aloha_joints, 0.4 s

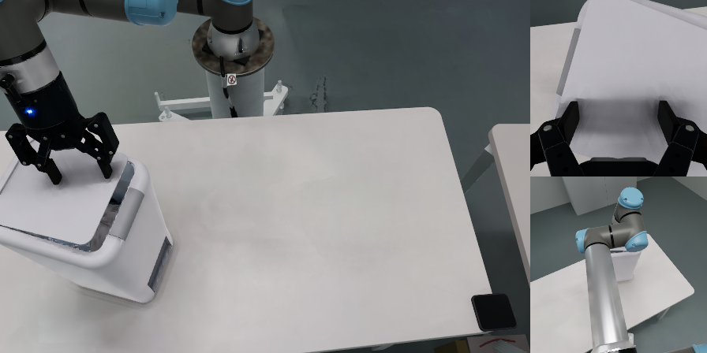R joints 103 -102 -78 -70 102 -10, 664 73 362, 29 29 -91, 44 -88 -14, 79. Camera 852 448 994, -43 -17 -89, -40 92 2
[1.799, -1.784, -1.353, -1.228, 1.785, -0.182, 0.90]

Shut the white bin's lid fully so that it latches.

[1.839, -1.791, -1.342, -1.252, 1.631, -0.192, 0.90]
